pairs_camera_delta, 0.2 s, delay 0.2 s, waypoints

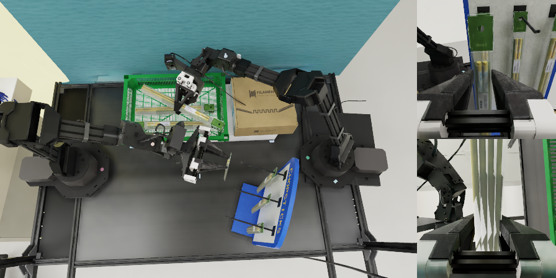R -97 -93 878, -48 86 -16, 7 22 97, 21. L 44 62 765, 96 26 -8, -27 91 -30, 21. Camera 1032, 0 -33 -95

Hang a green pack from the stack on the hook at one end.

R: position x=+1 y=+1 z=+0 rotation rx=-0.4 ry=-0.2 rz=+0.1 grip=-3 | L: position x=+14 y=+7 z=+8 rotation rx=-0.4 ry=+0.2 rz=+0.4 grip=-21
